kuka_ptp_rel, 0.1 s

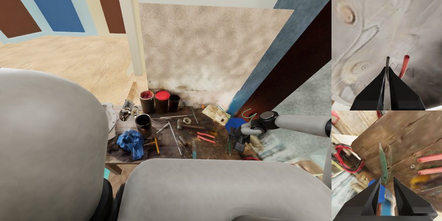R joints -48 74 -75 -91 -51 -34 -35, 356 -367 40, 0 0 -100, 50 86 0, 31. L joints -50 76 -67 -79 -88 -52 -2, 370 468 95, 6 0 -100, -18 98 -1, 7. Torso joints 560. Base. Camera 65 62 614, 69 -1 -73, 1 -100 3

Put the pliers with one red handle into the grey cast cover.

R: PTP_REL {A1 0.18, A2 0.00, A3 0.00, A4 0.19, A5 -0.18, A6 -0.03, A7 0.22}
R: GRIP(31.9)
L: PTP_REL {A1 0.52, A2 0.00, A3 0.00, A4 0.00, A5 -0.08, A6 0.00, A7 0.00}
L: GRIP(0.0)
